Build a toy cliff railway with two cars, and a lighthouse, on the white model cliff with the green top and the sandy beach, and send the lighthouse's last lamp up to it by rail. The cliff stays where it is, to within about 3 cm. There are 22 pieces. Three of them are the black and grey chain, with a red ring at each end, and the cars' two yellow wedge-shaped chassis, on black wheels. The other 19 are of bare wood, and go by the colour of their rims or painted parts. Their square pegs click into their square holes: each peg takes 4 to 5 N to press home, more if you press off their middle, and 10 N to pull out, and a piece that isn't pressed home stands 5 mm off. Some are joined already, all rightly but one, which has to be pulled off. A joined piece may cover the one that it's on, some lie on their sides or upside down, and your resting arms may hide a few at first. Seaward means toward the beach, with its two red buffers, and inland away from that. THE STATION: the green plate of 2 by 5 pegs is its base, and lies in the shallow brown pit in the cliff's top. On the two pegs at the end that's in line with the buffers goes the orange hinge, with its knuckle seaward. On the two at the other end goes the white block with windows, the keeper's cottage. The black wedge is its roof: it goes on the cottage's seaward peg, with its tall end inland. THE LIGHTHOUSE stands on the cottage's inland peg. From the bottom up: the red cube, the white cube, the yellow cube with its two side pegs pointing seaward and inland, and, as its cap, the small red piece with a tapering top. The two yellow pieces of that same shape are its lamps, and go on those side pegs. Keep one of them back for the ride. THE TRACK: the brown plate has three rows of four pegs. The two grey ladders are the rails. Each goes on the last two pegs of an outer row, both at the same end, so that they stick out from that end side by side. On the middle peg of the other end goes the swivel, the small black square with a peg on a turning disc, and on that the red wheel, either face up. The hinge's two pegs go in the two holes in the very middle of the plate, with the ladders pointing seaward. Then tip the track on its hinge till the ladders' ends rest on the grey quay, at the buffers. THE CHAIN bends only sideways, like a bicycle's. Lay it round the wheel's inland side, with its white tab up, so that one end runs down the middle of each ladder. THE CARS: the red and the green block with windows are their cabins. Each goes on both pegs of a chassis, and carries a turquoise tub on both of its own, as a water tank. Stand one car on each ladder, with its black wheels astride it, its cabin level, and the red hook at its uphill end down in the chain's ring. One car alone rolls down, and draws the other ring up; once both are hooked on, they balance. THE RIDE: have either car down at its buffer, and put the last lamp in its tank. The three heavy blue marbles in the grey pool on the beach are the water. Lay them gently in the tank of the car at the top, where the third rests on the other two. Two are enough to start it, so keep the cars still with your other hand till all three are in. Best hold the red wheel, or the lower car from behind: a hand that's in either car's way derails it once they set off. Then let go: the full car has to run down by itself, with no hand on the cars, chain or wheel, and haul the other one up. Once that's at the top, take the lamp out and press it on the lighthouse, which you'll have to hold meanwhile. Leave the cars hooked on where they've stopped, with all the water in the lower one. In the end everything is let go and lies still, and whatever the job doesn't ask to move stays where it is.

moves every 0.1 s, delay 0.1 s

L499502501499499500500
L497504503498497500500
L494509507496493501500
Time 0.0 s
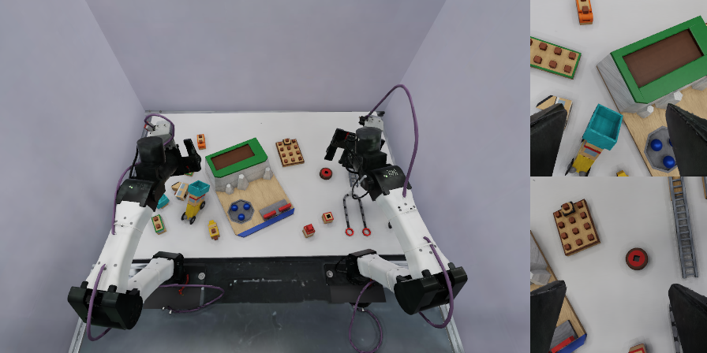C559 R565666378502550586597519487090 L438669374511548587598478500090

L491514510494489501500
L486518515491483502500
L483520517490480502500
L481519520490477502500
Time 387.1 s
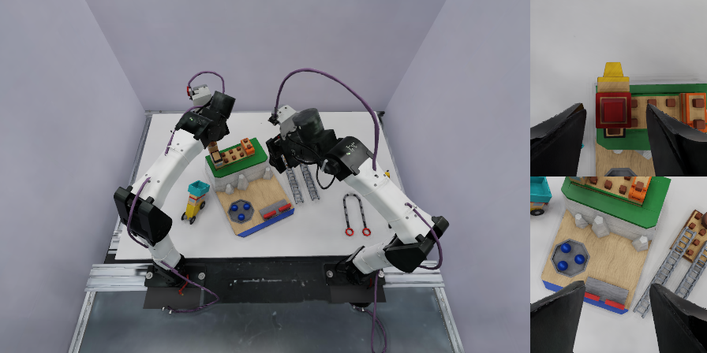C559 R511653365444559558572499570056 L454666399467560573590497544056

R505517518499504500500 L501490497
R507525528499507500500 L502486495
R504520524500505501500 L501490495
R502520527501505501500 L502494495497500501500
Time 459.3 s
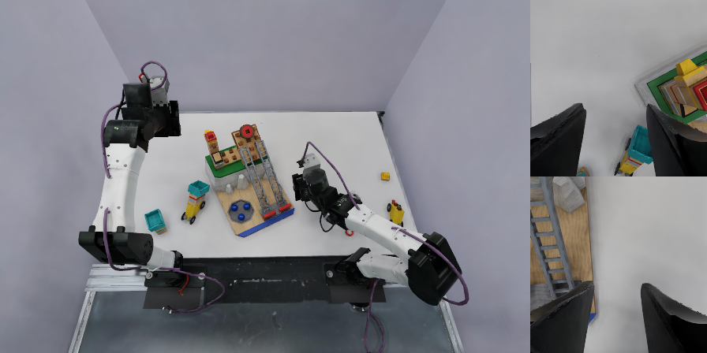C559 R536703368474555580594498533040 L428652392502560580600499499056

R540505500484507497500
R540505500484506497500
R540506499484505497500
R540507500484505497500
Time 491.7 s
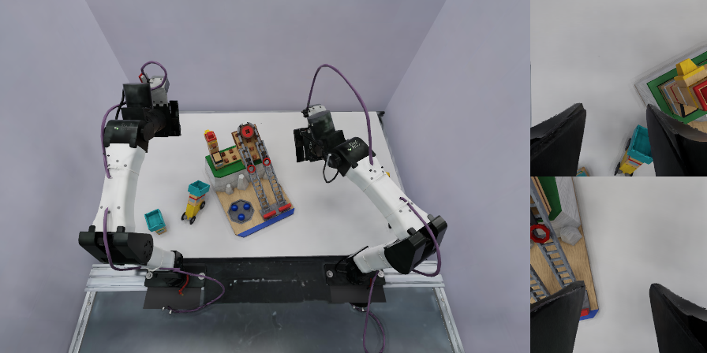C559 R536669381482566573597500524055 L428652392502560580600499499056

R536529485489504496500
R530524488491503496500
R529523487491502496500
R530524487490501496500
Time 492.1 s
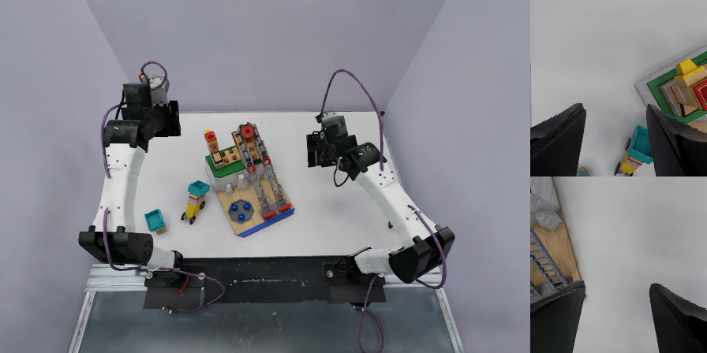C559 R546673377487570570598501518055 L428652392502560580600499499056

R538528485488503496500
R529524488490502496500
R528524486490501496500
R528525485489500497500
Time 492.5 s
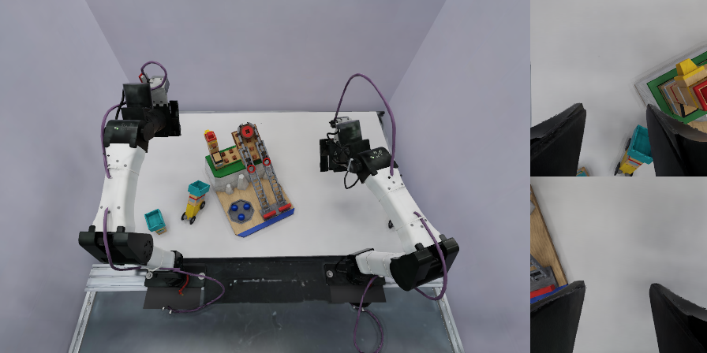C559 R557677374491574566599501512055 L428652392502560580600499499056

R536528483488501497500
R530523487489501497500
R527523486489500497500
R527524485489499498500
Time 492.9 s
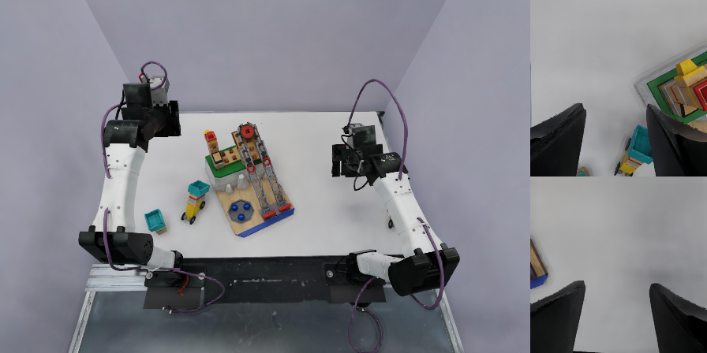C559 R567681370496578562600501506055 L428652392502560580600499499056

R535529482487500498500
R529524485489500498500
R526523485489499499500
R526523485489499499500
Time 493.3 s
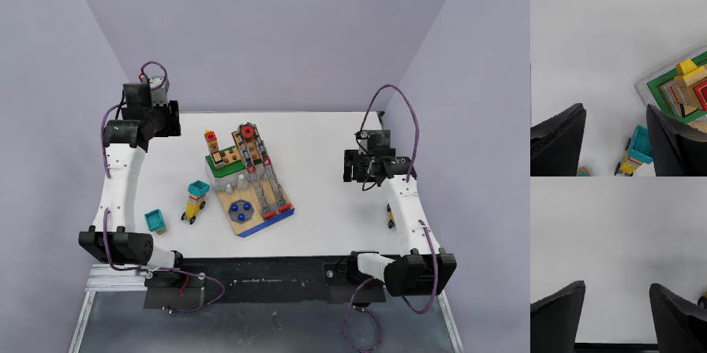C559 R578686366499582557600500501055 L428652392502560580600499499056

R533527481487500500500
R526523485489500499500
R525523484489498500500
R526524484489498501500
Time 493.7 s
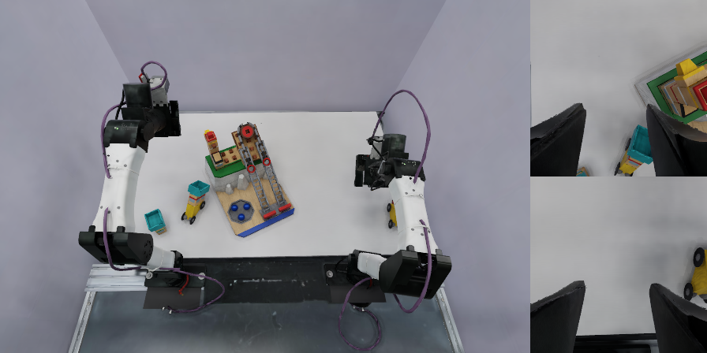C559 R587689363503585552600499496055 L428652392502560580600499499056

R533527482487500502500
R525524485488500501500
R523526486487498502500
R524528485487498503500
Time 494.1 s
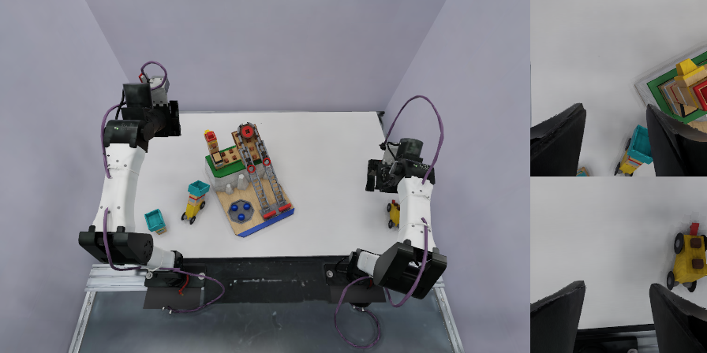C559 R597693359506588547600498491055 L428652392502560580600499499056

R533531482486500504500
R525527484488499503500
R523527485488498504500
R523526485488498504500
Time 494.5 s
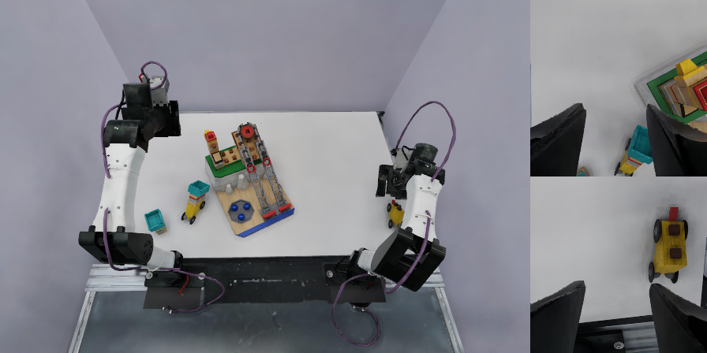C559 R608698355508591540599498487055 L428652392502560580600499499056

R527527484488499505500
R525525485488500505500
R519520488490498504500
R515516492492497504500
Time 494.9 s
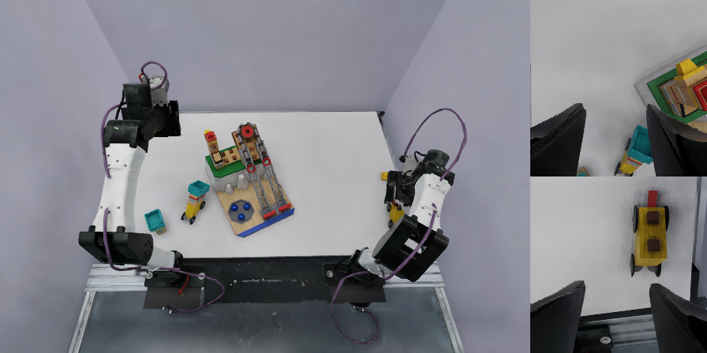C559 R616703350507594533599498484055 L428652392502560580600499499056

R514513493493498504500
R514512494494499504500
R512510496495498503500
R511507498495498503500
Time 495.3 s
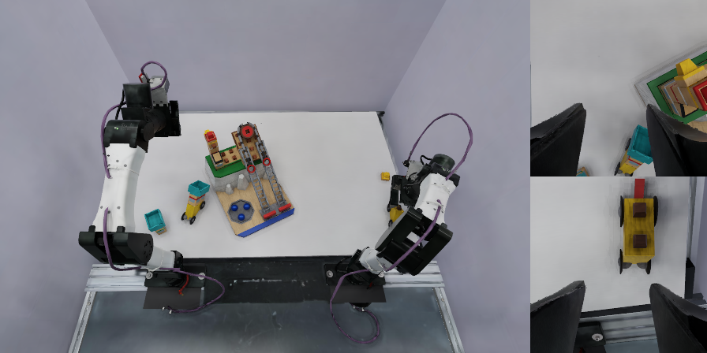C559 R620706348506596528598499483055 L428652392502560580600499499056

R508505500496498502500
R508505500496498502500
R508505499496498502500
R510506498496499502500
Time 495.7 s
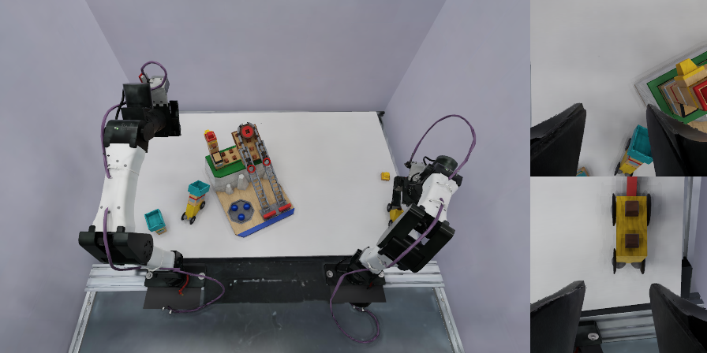C559 R622707347505596527598499483055 L428652392502560580600499499056

R510506498496499502500
R507505499496499502500
R505503501497498502500
R504502502497498502500
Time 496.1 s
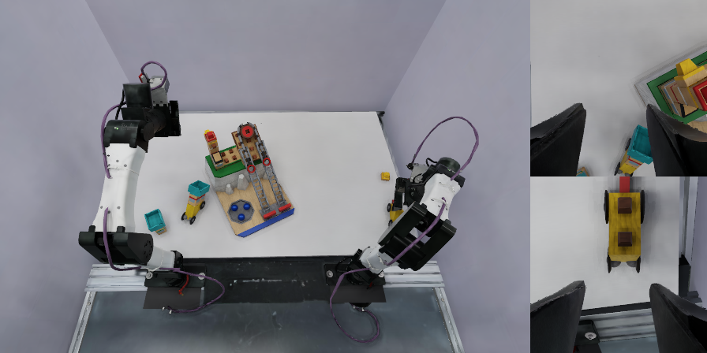C559 R624708346505597526598500482055 L428652392502560580600499499056

R504502502497498502500
R504503501497498502500
R503503501497498502500
R503504500497498502500
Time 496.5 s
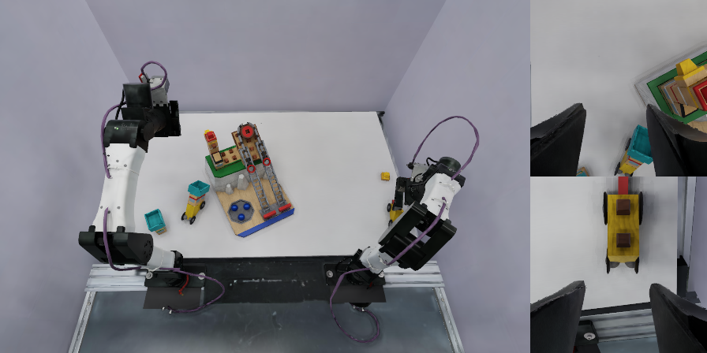C559 R624708346505596526598499482055 L428652392502560580600499499056

R503503501497498502500
R503503501497498502500
R503503501497498502500
R502504501497498502500
R502503501497499502500
R502503500497499502500
R502503501497499502500
R503504501497499502500
R502503501497499502500
R503503501497499502500
R503503501497499502500
R502504500497499502500
R502503501497499502500
R502503501497499502500
R503503500497499502500
R503504501497499502500
R502503501497499502500
R502504501497499502500
R503506501497499502500
R503508501497498502500
R504514502497498501500
R505520502497498501500
R505527502497498501500
R503534500496498502500
